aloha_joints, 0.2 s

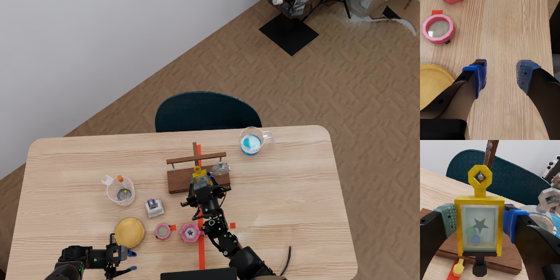R joints 21 7 -39 59 6 -25 13, 398 -10 146, 97 16 -20, 21 -95 24, 46. L joints -28 -56 75 48 13 -34 -65, 160 221 73, 4 -79 -61, -100 -4 0, 33. Camera -29 -26 1299, 44 -2 -90, -6 -100 -1
[-0.486, -0.981, 1.302, 0.833, 0.233, -0.588, -1.138, 0.34, 0.364, 0.115, -0.679, 1.035, 0.097, -0.431, 0.231, 0.48]

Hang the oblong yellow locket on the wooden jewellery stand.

[-0.486, -0.981, 1.302, 0.833, 0.233, -0.588, -1.138, 0.36, 0.406, 0.060, -0.655, 0.869, 0.117, -0.435, 0.414, 0.00]
